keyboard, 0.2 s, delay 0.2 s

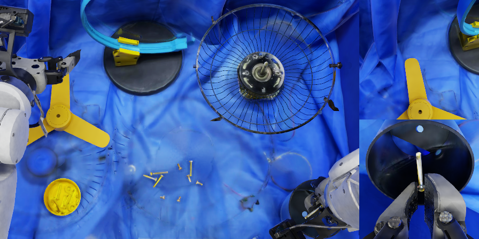R 252 885 89, 0 100 1, -53 0 85, 6. L -245 815 359, 9 61 79, 99 1 -12, 120. Camera 1022, 0 96 27, 100 0 0

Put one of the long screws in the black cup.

R> f22 x6
